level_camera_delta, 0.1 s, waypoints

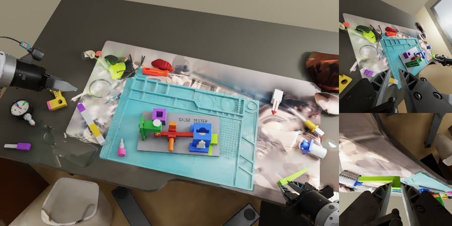R 318 743 179, -27 71 65, -92 2 -40, 18. L -273 623 411, 68 71 16, 67 -52 -52, 19. Camera 790, 0 88 48, 100 0 0

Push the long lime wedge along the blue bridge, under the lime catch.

R450490510501465499482 L499501500499500500499
